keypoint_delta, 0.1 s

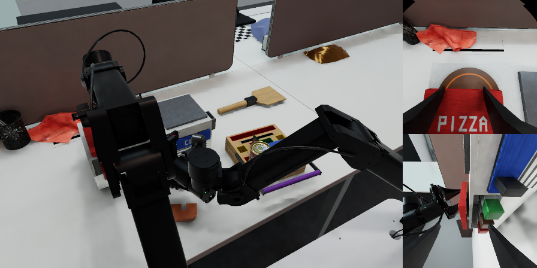R -119 501 522, -73 2 68, 2 100 -1, 87. L -249 477 626, -28 80 53, 89 0 46, 69. Camera 631, 0 65 76, 100 0 0

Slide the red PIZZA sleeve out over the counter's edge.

R500494500501490497495499499 L501505500506504496497503493
